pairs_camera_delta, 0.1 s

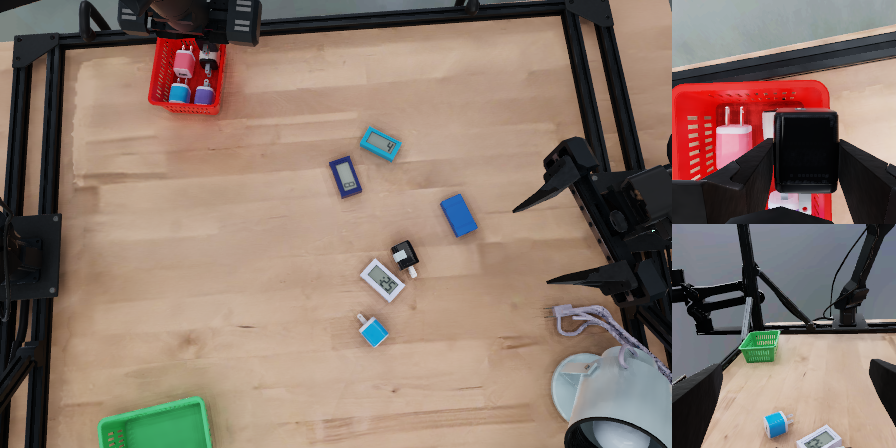R 221 20 510, -94 32 -9, -33 -90 28, 80. L -195 -285 706, 2 -7 100, 99 10 -1, 31. Camera 722, 0 -21 -98

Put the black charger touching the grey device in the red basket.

R: rotation rx=+0.0 ry=+0.0 rz=+0.0 | L: position x=-16 y=-6 z=+0 rotation rx=+0.0 ry=-0.6 rz=-2.6 grip=-31
